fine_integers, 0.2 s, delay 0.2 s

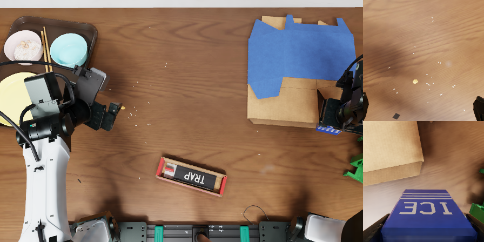R 283 -347 151, 19 -16 -97, -28 -96 10, 60. L 326 251 199, 61 -34 -72, -48 -88 1, 90. Camera 18 52 908, 33 1 -94, 0 -100 -1
28338,-34659,15144,29623,-4021,3228,6035,32578,25108,19937,26581,-6697,10748,8960

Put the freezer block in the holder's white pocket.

30722,-45596,19819,27847,-5641,2793,4606,32577,25109,19939,26582,-6700,10749,9000
